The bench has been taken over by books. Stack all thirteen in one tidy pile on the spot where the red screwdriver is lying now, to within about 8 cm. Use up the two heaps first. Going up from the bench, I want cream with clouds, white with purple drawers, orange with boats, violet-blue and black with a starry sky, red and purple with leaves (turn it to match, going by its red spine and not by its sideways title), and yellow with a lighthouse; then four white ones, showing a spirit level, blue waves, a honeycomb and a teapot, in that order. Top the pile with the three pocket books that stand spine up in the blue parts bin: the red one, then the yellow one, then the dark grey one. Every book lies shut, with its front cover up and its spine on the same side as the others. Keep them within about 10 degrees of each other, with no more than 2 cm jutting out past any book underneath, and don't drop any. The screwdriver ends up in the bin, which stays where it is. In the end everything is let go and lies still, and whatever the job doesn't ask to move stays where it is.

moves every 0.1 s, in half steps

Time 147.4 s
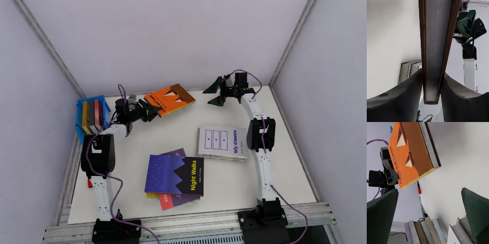C557 R527717431413534534534594493085 L466714405572526564523404514020

R494494498 L500510500
R496502500 L500510500
R496508500 L500510500
R498508500 L500508500
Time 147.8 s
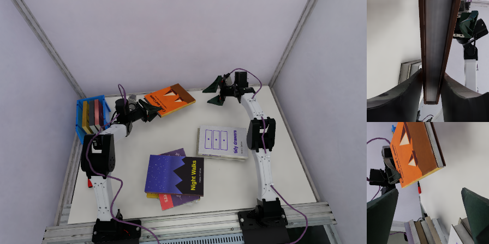C557 R526716431412534534534594495085 L466714405572526564523404514020

R500508500 L500508500
R502508500 L500508500
R502508500 L500508500
R502508500 L500508500
R502508500 L498508500
R502508502 L498508500
R530500504496508500500 L515494481500510500490
R560492508496514498500 L533480462502520498490
R562490508496514498500 L533480460502520498490
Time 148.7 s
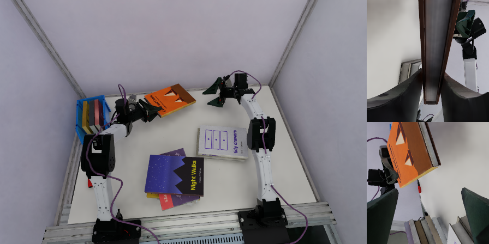C557 R527719430413535533534594491085 L467714405573526563523404513020

R579470520500518498500 L552478444502528494490
R592458527504522498500 L571474431505532492490
R596460527502524496500 L584466422507536492490
R600464525500524496500 L594458421509540491490
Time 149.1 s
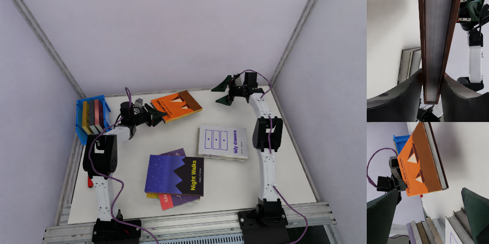C557 R540716433416535541533594489085 L475717397580527554523404515020

R602468526500524494500 L596448425513542487490
R601470523498524494500 L589446428515540487490
R571468519500518494500 L587452430511540485490
R543474513502512494500 L587464430507540486490
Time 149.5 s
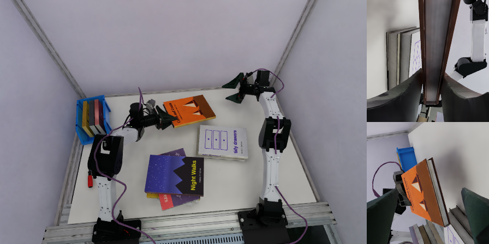C557 R554713436420536549533593486085 L488714389589521540520402507020

R520484507500508496500 L585470434505540486490
R504488504498504496500 L587480432503540488490
R504488504 L587490434499540488490
R504488504 L585500440497540490490
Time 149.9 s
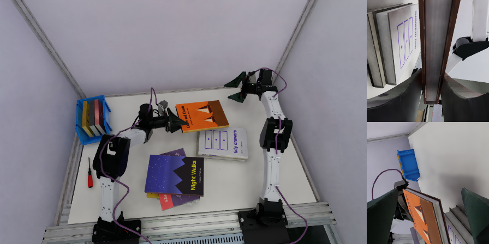C557 R556711437421536550534593486085 L501711379596515524516401501020

R502496504 L582510442497538492490
R502508502 L578514444497536492490
R500508500 L570514445497532492490
R500506500 L553506460496526494490
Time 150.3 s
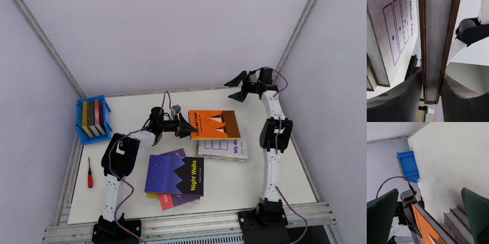C557 R556711437423538551535593485085 L512714371599512509512401500020

L543508465498522494490
L532510474498518496490
L530516476498514496490
L528520478498514498490
